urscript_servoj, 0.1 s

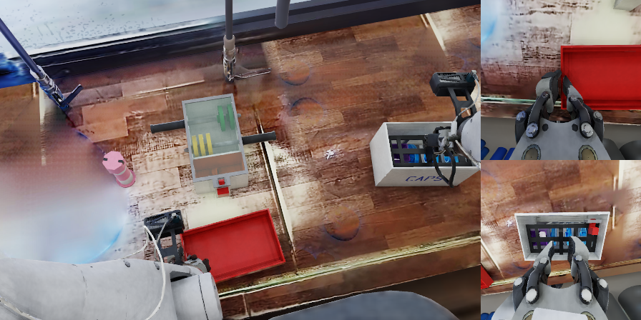R joints 72 -54 -96 -105 61 15 22, 454 -424 134, 39 -9 -92, -20 -98 1, 26. L joints -40 -78 54 -127 -106 34 33, 341 115 42, 42 3 -91, 6 -100 -1, 3. Camera 188 38 898, 37 -8 -92, -21 -98 0
servoj([1.2533, -0.9346, -1.6705, -1.8409, 1.0619, 0.2657, 0.3788]) # right
rq_move(201) # right
servoj([-0.7009, -1.3648, 0.9456, -2.2165, -1.8482, 0.5855, 0.5765]) # left
rq_move(248) # left

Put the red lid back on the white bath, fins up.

servoj([1.2715, -0.9413, -1.6746, -1.8447, 1.0658, 0.2641, 0.4035]) # right
rq_move(198) # right
rq_move(255) # left
